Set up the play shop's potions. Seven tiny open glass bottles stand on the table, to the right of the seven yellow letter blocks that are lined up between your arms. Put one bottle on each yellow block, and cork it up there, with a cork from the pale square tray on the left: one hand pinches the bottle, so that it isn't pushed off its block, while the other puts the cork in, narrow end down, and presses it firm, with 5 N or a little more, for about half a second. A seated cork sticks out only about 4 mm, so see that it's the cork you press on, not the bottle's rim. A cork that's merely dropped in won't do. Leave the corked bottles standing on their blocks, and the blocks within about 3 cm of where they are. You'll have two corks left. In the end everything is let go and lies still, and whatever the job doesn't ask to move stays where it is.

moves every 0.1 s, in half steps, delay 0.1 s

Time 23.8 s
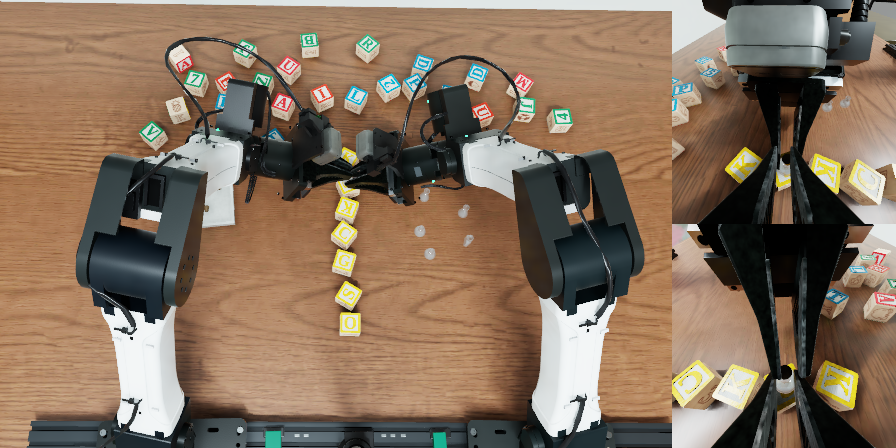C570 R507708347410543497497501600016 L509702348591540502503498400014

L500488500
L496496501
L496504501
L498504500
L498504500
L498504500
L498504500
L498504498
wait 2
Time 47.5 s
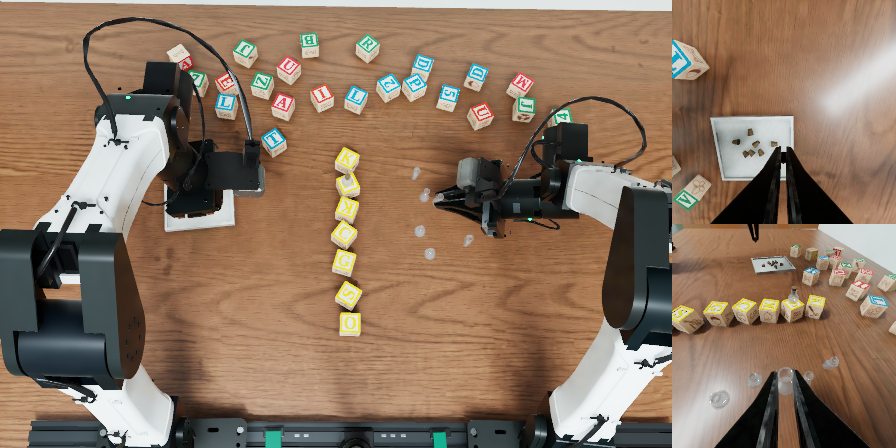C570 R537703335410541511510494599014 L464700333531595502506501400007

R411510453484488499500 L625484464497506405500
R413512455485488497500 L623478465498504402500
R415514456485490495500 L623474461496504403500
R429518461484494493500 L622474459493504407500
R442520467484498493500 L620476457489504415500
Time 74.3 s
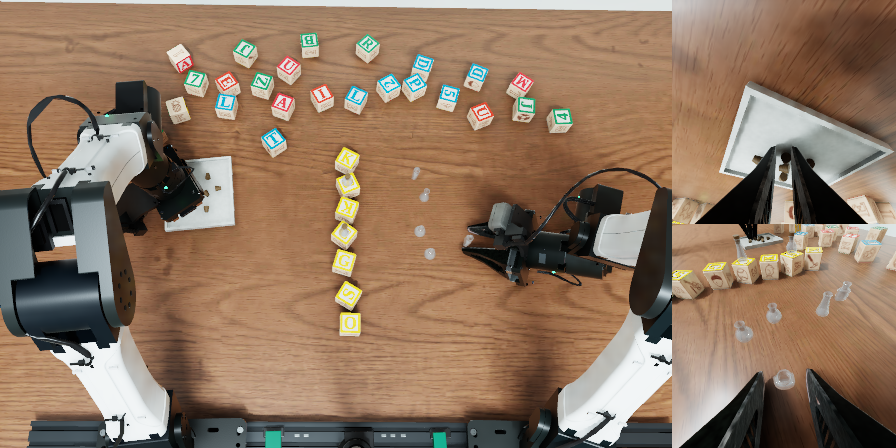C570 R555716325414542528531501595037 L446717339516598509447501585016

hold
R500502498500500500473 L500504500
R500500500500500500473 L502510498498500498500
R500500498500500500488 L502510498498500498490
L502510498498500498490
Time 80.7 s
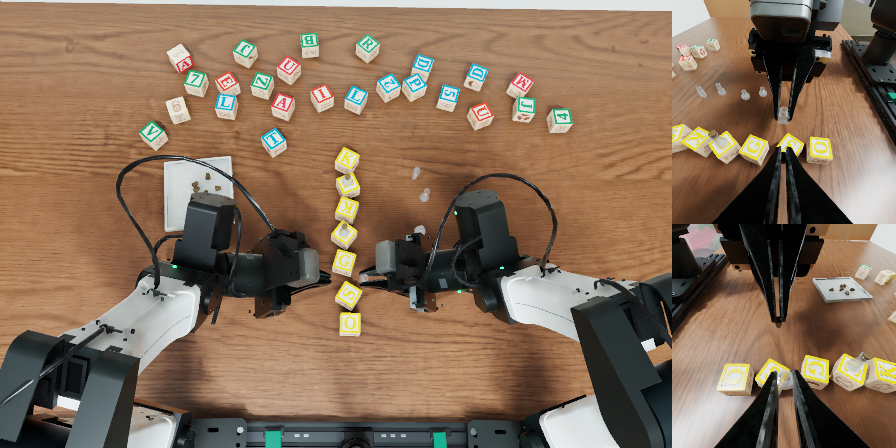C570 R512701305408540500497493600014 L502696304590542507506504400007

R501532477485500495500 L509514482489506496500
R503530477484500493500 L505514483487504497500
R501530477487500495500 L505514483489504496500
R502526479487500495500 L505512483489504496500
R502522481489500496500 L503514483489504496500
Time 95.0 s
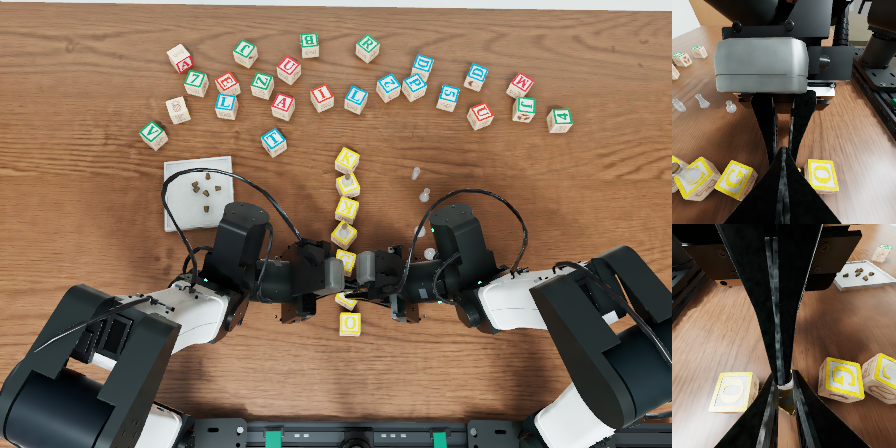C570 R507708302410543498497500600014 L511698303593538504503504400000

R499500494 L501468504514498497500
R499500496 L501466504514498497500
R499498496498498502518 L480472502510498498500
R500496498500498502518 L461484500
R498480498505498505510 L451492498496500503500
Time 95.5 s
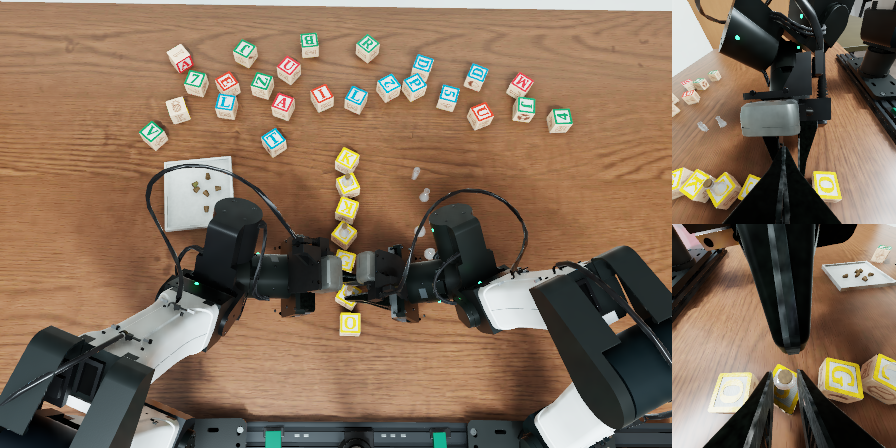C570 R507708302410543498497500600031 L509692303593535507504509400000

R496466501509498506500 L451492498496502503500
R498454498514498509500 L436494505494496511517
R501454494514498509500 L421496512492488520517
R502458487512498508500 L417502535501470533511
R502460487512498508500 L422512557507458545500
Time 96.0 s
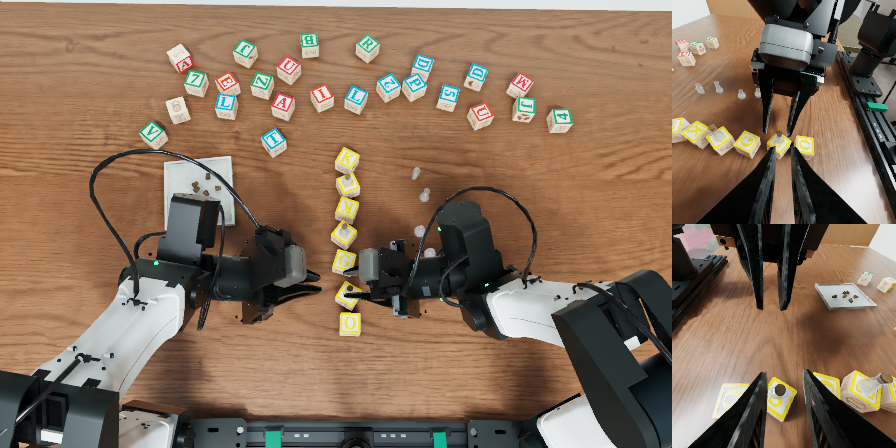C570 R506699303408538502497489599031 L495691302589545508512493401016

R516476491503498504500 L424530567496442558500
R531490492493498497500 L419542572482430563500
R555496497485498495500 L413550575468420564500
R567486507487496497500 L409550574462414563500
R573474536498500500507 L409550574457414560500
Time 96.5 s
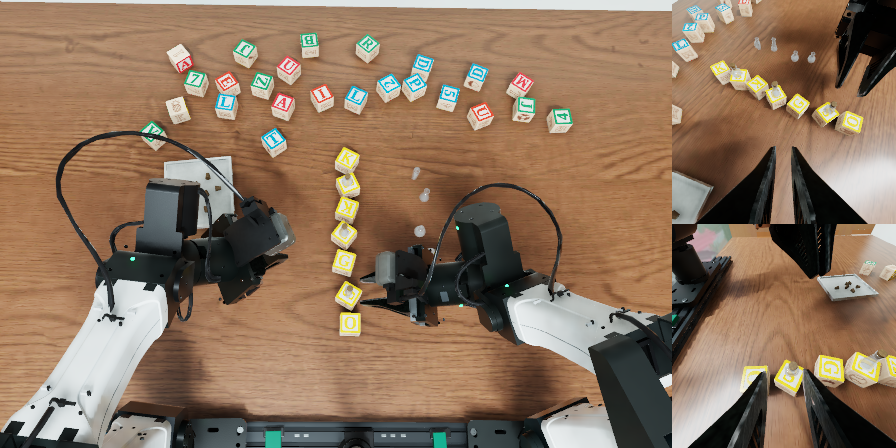C570 R516700299410544499501505600031 L482694315561573532549497413016

R573470559509502504507 L406552570453412559500
R571480588518512507500 L404552569450412555500
R570496604520518506500 L405546566451414551500
R571506608513524505500 L405544566448414545500
R571510610507528507500 L407540564447416541500
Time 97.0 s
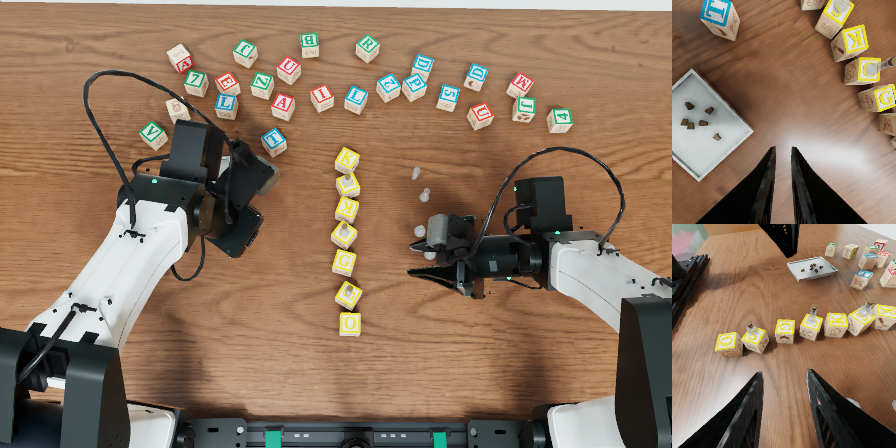C570 R533699316412545512515503599038 L468701327520596519585493448016

R572510612505530505500 L409540564446418534500
R572512612501532506500 L407538564447416529500
R553522599497528507500 L414538558450422523500
R536536587491526506500 L425538552453430518500
R507544554487518505500 L446542525470452514500
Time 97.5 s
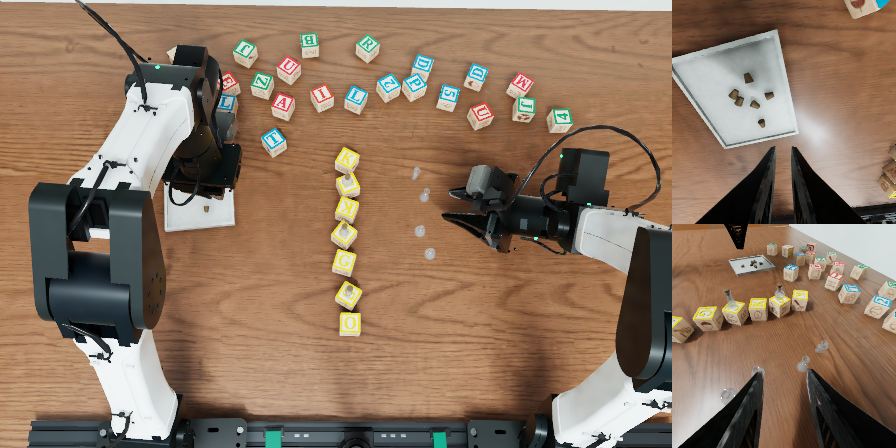C570 R546703337415542533534494594038 L454705339506599485600494496016

R493548534485512505500 L466548505486474511500
R484544522486508503500 L480544484492488510500
R480544510484504503500 L483548475492494510500
R481536506486502501500 L483548467487496509500
R484532503488502500500 L483540469487496509500
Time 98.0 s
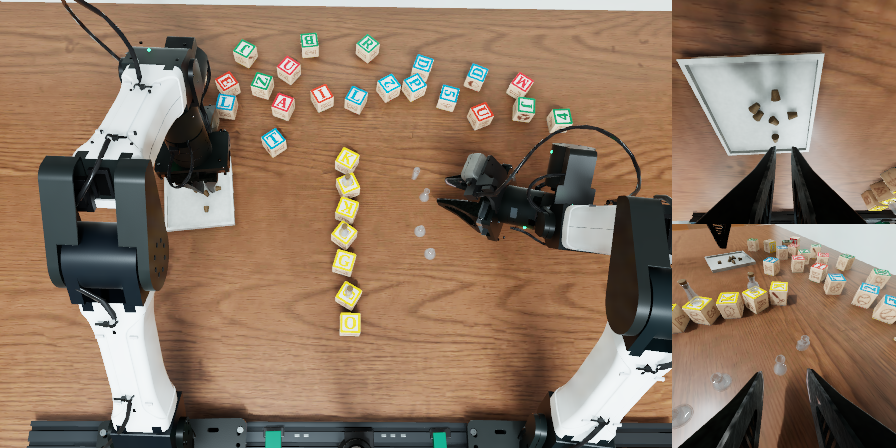C570 R545709342416541536539497592038 L452710341506598483600495507016

R489524504492502500500 L483530477489498508500
R492518502492502502500 L483528477489498508500
R496518499492502502500 L483526477489498508500
R495518497492500500500 L483526479489498508500
R495520495490500500500 L483526479489498508500
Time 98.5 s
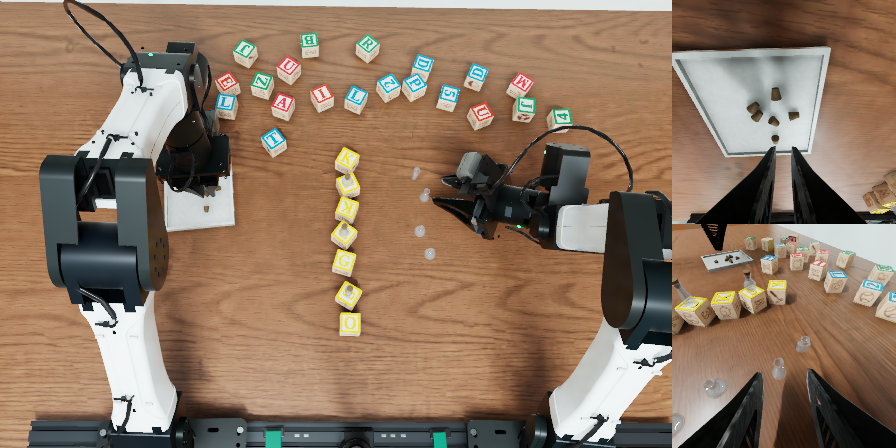C570 R544709344417541537539497592038 L452710341506598483600495508016

R495520495492500500500 L483526477489498508500
R496514499 L484524481491498508500
R498506500 L487520488493498506500
L491514494495500505500
L493508497
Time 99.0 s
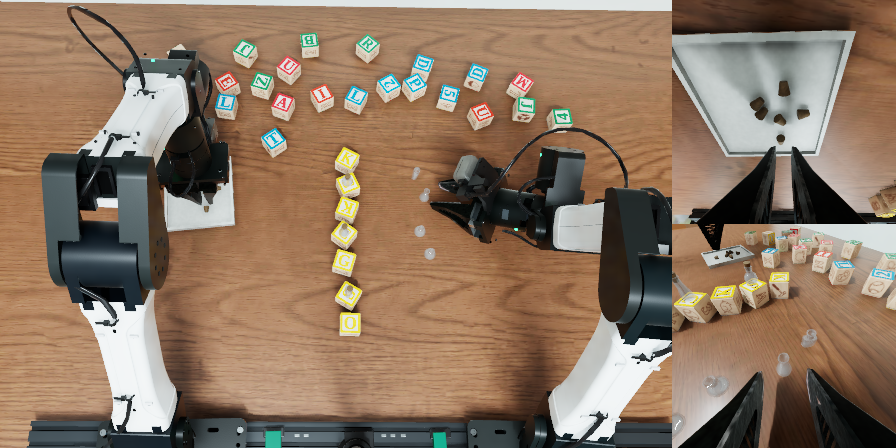C570 R543712343417543536540500592038 L450713338503598479600499508016

L496502499
hold
hold
R499498504
hold
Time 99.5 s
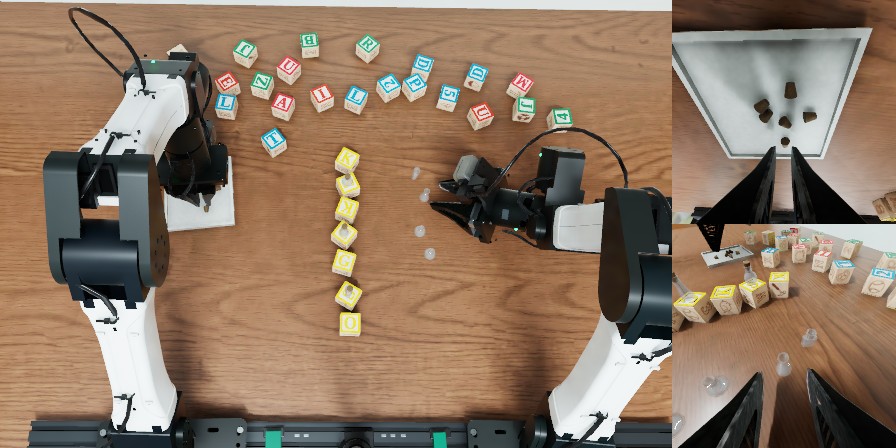C570 R543712343417543536540500592038 L450713338502598479600500508016

hold
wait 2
R496506501 L501504504
R490514500 L501510506500502498500
R492514500 L501508504
R491514498 L501508506
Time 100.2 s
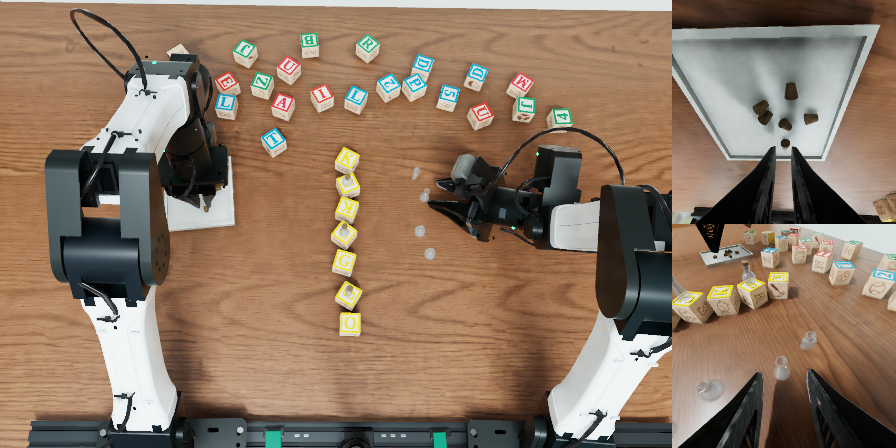C570 R542713343417542535539500592038 L450715337502597477600500508016

R492512500 L502506508
R490512500 L502506508
R490512500 L503508505
R490510500 L503510504
R490508502 L503510504
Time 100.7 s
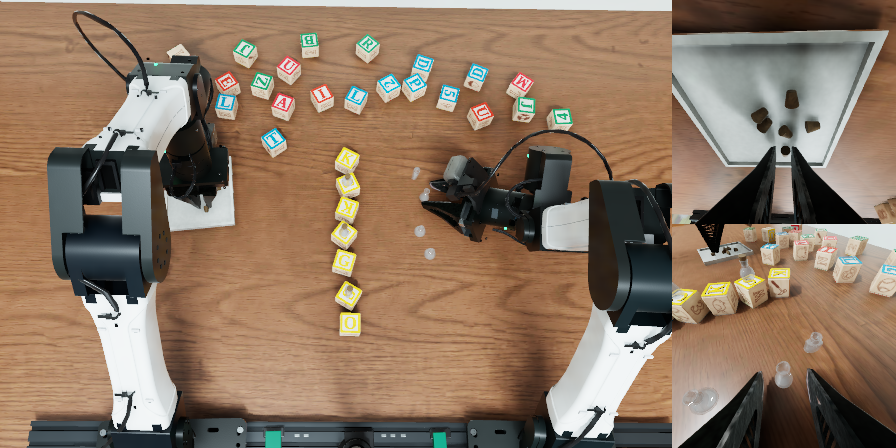C570 R540715344417542535539500592038 L450716338502597478600500508016

R492506502 L502510502
R496504501 L502506500
L502504500
L502504500
hold
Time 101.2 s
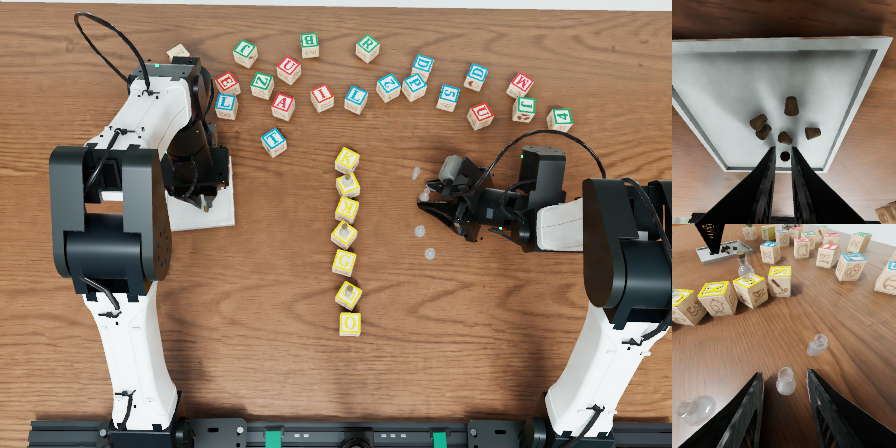C570 R539716344417543535539501592038 L450717339502598478600500508016

L502502500
L504502497
hold
hold
hold
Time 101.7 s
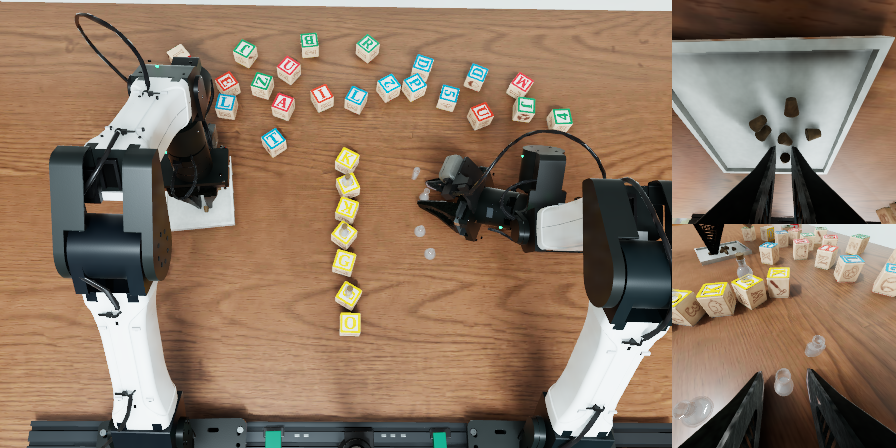C570 R539716345417542536540500592038 L450717338502598478600500508016

hold
R500502498498500500473 L502506498
R500500498498500500473 L501512496498502500500
R500500498498500500487 L501512494
L501512496
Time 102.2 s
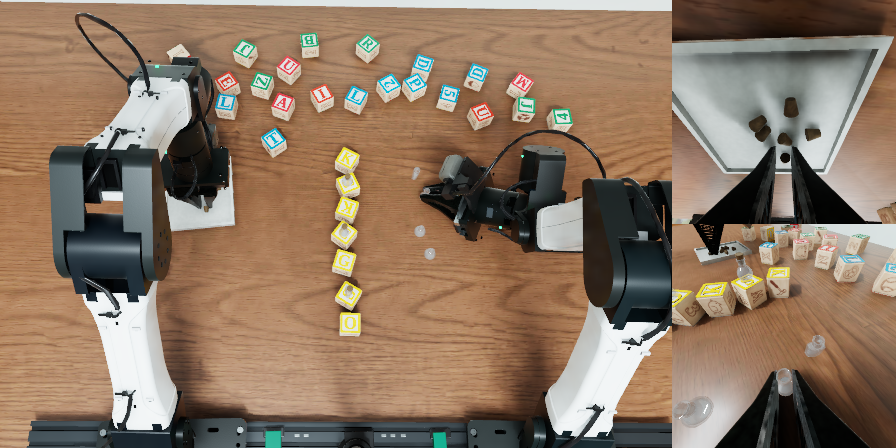C570 R539716345417542536540500592014 L450717339502598478600500507016

R500494498 L501512496498500500491
R500488498 L501512496498500500491
R500478498 L499512494
R500466500 L499512494
R501466504 L499512494
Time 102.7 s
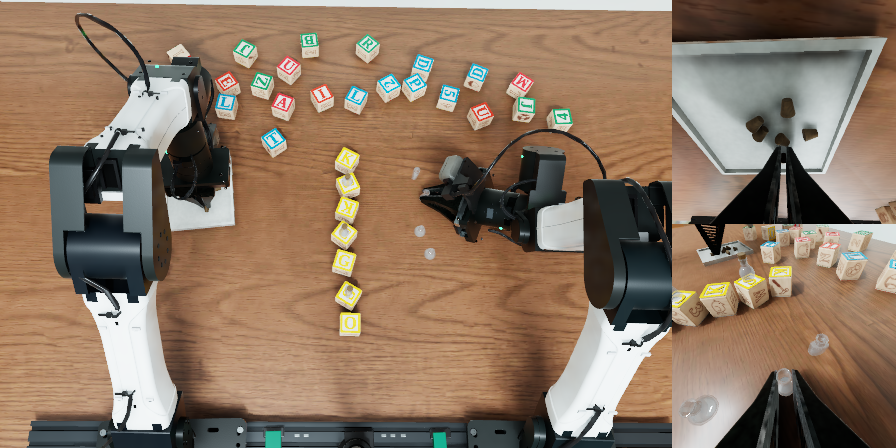C570 R539716343417544534539504592014 L450717339503598478600499507007

R500468508508500500500 L499502496
R500472510510500500500 L499496496500500502500
R500476508508500500500 L498490498
R500476508508500500500 L498488498
R500476508508500500500 L498482498
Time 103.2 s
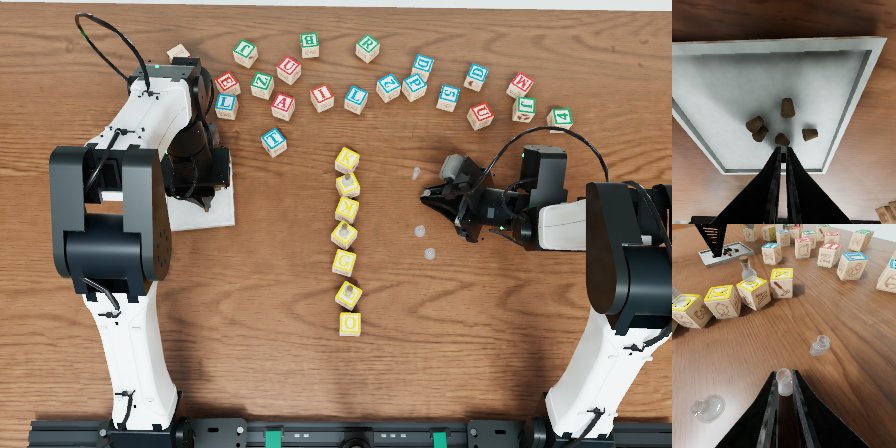C570 R539714343417543534540504592014 L450717339503598478600499507007

R501478506508500498500 L498476500
R501486504 L498472502
R500494502 L499470504
L500472508
L498472513506500501500
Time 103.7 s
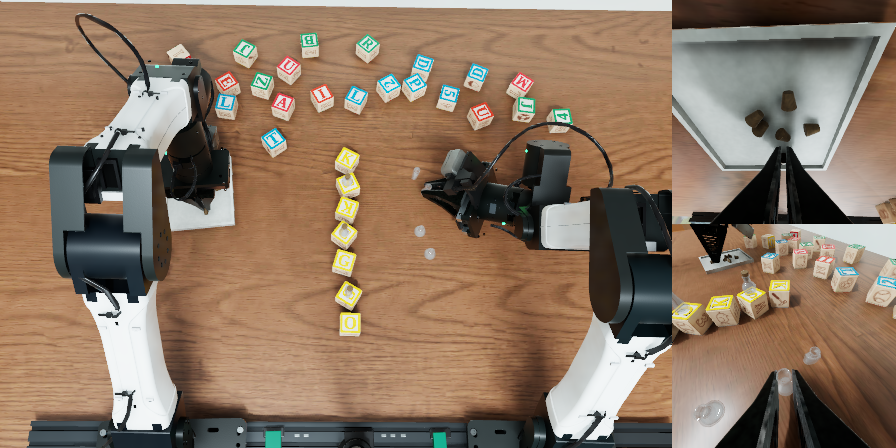C570 R539711345417542536540500592014 L450717337503597476600499507007

L498472513506500501500
L498472513508500500500
L499472515509500502500
L499474516509500502500
L499474516509500502500
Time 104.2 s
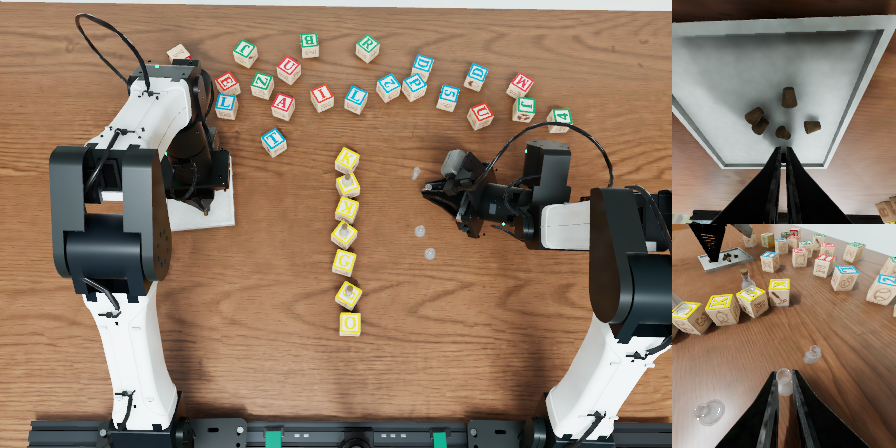C570 R539711344417543536540501592014 L450716337503597476600499507007

L498478513508500500500
L499486506
L498496502
hold
hold
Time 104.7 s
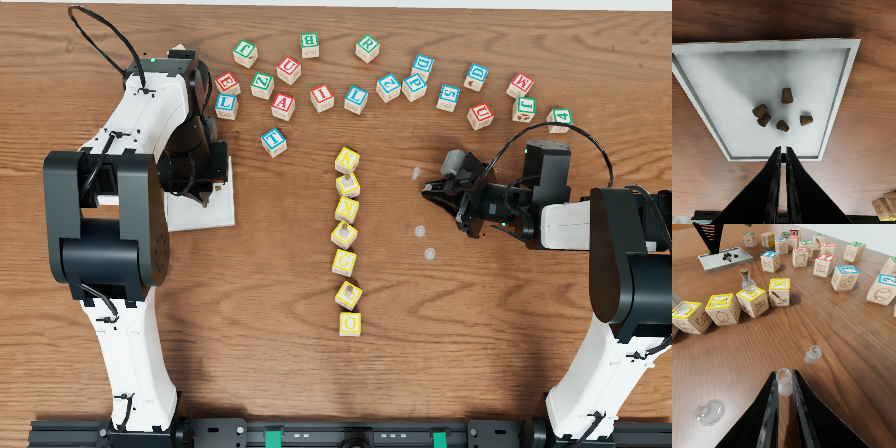C570 R539712344417543536540501592014 L450713339503598480600499507007

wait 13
R500494500 L502486500502502502500
R500488500 L502470500506502501500
R498474500500498502500 L518450500527520501500
R494464501 L537432503545538501500
R482462500504490501500 L556434493556558497500
R469462498504484501500 L572456485554572493500
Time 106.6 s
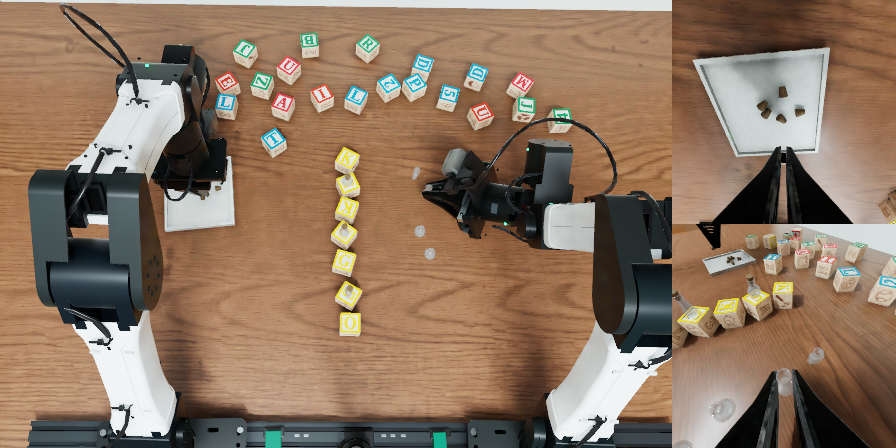C570 R538708343417544534539503592014 L453704342501600502600499494007

R458470496506478501500 L576482472547578488500
R452476496509474502500 L577496468544582485500
R447480492509470504500 L583496467542584477500
R447484490509470506500 L591490467541588471500
R447490488507468507500 L596490468539590461500
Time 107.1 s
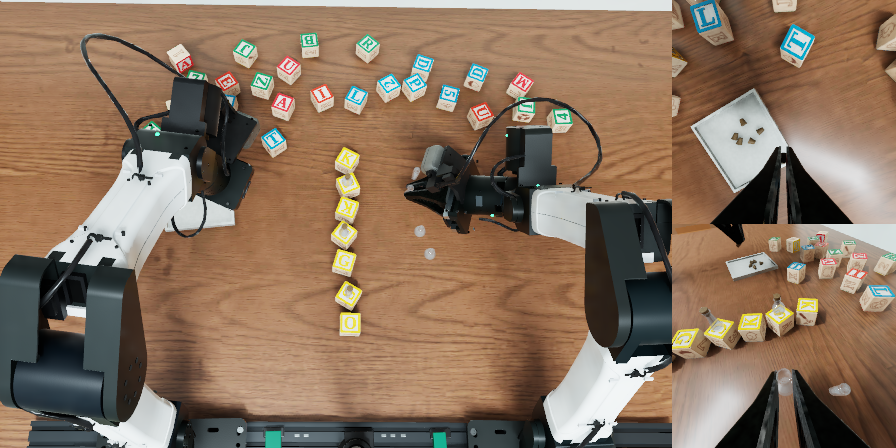C570 R529704341413545521524502597014 L465700343519592536586502450007

R446500487503468505500 L601490465536592456500
R446506487503470505500 L604490460533594450500
R449508488503470505500 L600484461532592445500
R454508487501474506500 L600482461528592437500
R458510492502478508500 L601490457521594434500
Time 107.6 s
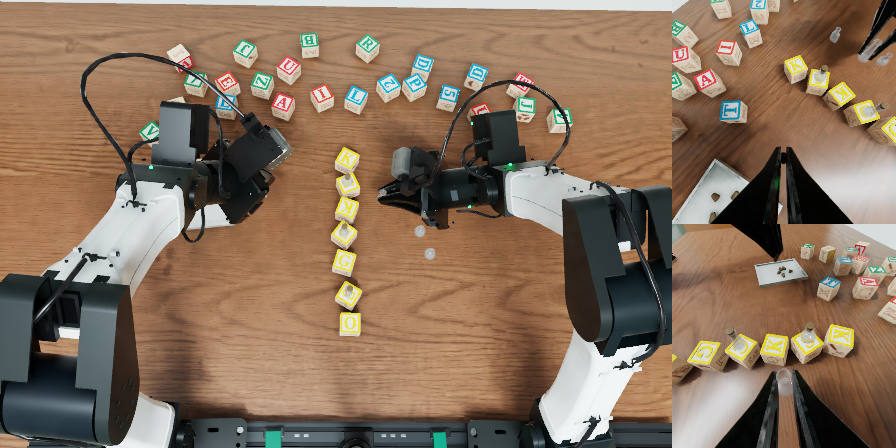C570 R518703338411545504505501600014 L481697342561571535549501413007

R464510493502482508500 L602490459515588434500
R470514494497488507500 L603472473517580431500
R479514496497492505500 L588468480517558445500
R484514499495496505500 L576476480514540460500
R486514501495498505500 L561484479509524474500
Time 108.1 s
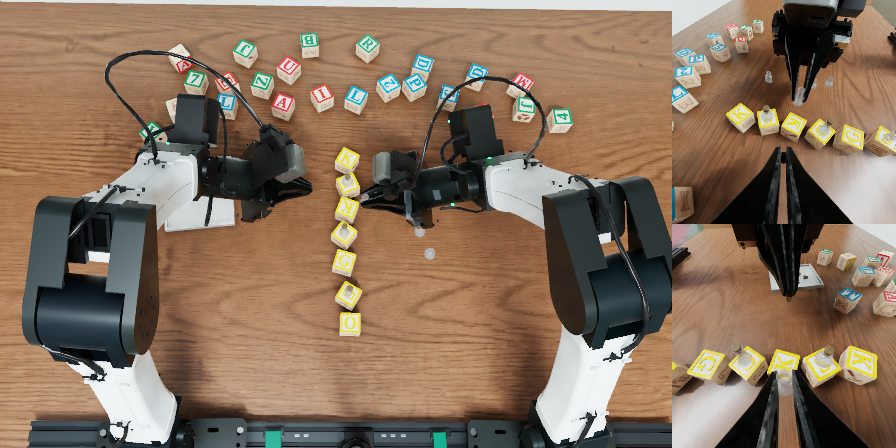C570 R513704336410545499498499600014 L496698338587548507510497401007

R488514502495498505500 L550490486502516481500
R492514500493498504500 L534496485497510486500
R496516501493500504500 L523500485494508489500
R496514501493500504500 L520498486492506489500
R496514501493500504500 L519500484492506489500
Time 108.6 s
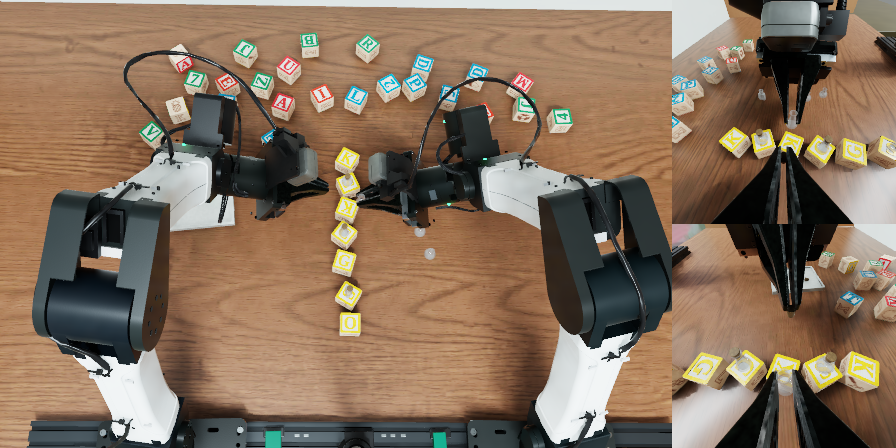C570 R511704337410544499497497600014 L500697339589544506505502400007

R498514500491500504500 L519498484492506489500
R498510500493500504500 L517498484492506489500
L514500487492504491500
R498496502 L508500490495502495500
L505500493
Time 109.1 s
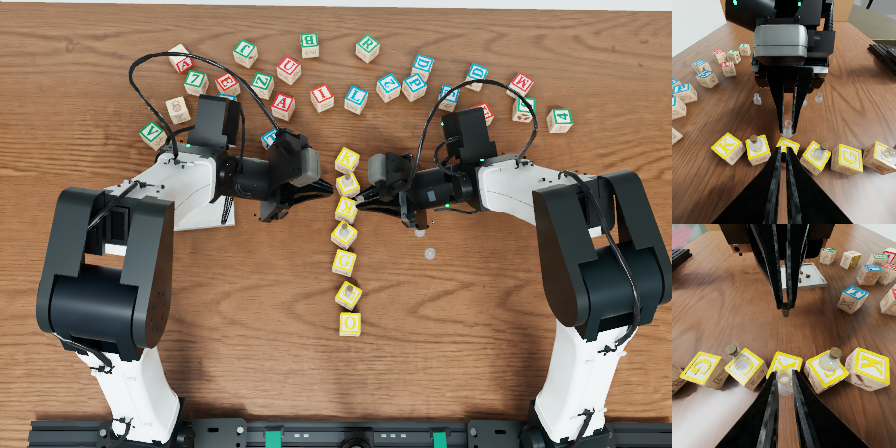C570 R511706337410543497497501600014 L502697338591541503504499400007

L501504494
L499504496
L499506496
L499506496
L499506496
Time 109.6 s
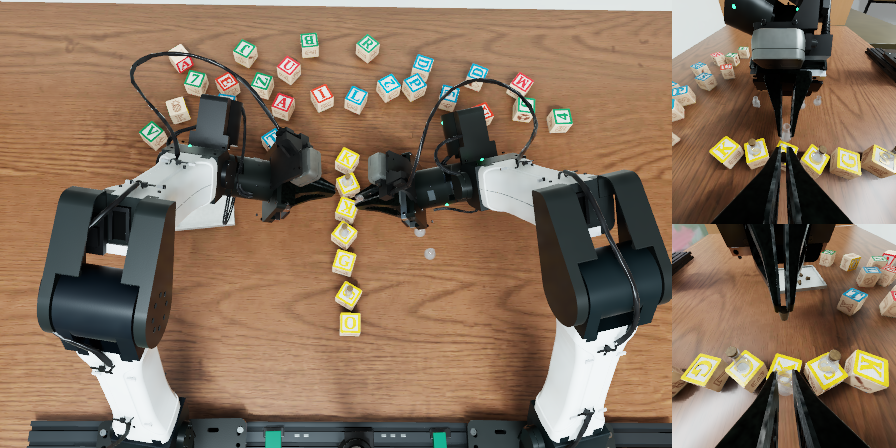C570 R511705337410542497497501600014 L502696337592540502503498400007

L499504496
L500504498
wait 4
R492502500 L500502500
R484504501 L500506502
R485504497 L500504502
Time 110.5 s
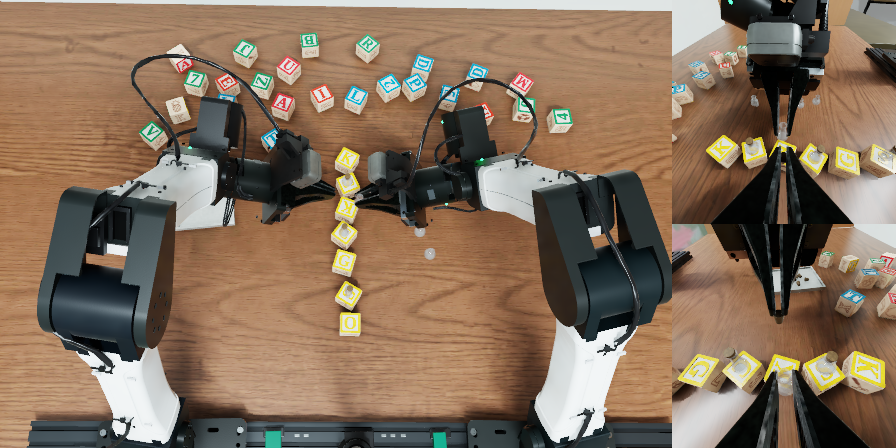C570 R510705338409542498497499600014 L502697337592540502503498400007

R482508491 L500506502
R483508495 L502508502
R484510493 L502508502
R489516494495502497500 L502510500
R493518495 L500510502
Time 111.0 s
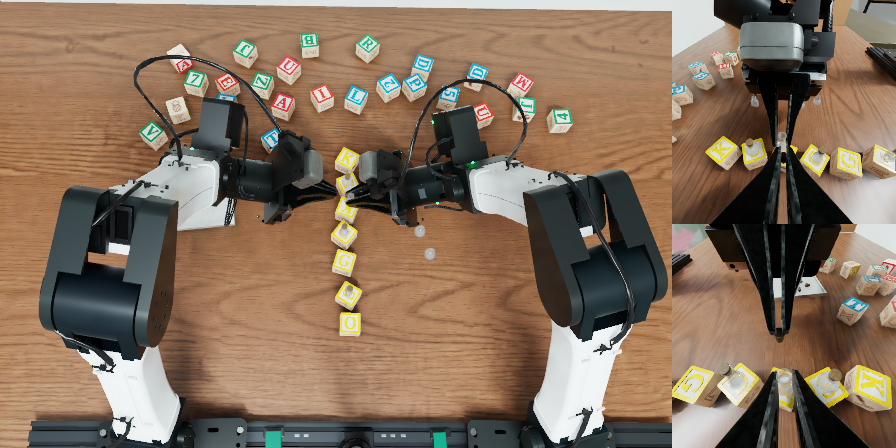C570 R507705338409540497496498600014 L503697337592540502503498400007

R496522493495502495500 L502510502
R498524490495502495500 L502510502
R500520492497502495500 L502510500
R500518490495502495500 L500510500
R502518489494500493500 L500508500
